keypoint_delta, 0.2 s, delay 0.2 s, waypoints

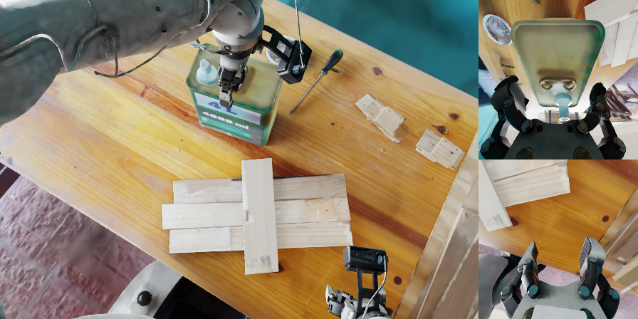R 222 782 -67, 4 94 34, 99 0 -13, 85. L -3 659 343, 1 100 0, -33 0 -94, 120. Camera 878, 0 97 26, 100 0 0

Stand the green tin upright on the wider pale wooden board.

R500500500496500501505500500 L499514500499499495501500504
